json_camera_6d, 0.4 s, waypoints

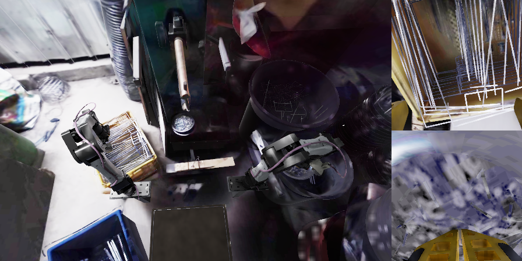R 516 165 923, 0 46 89, -61 70 -36, 3. L -506 67 1058, 3 49 87, -34 -82 47, 93. Camera 1355, -1 -48 -88
{"right": {"position": [0.516, 0.165, 0.923], "rotation": [0.790, 0.545, -0.280, -0.613, 0.702, -0.363], "gripper": 0.003}, "left": {"position": [-0.506, 0.067, 1.058], "rotation": [-0.939, 0.310, -0.146, -0.342, -0.816, 0.467], "gripper": 0.093}}

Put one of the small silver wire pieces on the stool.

{"right": {"position": [0.514, 0.151, 0.896], "rotation": [0.790, 0.542, -0.286, -0.613, 0.703, -0.361], "gripper": 0.000}, "left": {"position": [-0.506, 0.067, 1.058], "rotation": [-0.939, 0.310, -0.146, -0.342, -0.816, 0.467], "gripper": 0.094}}
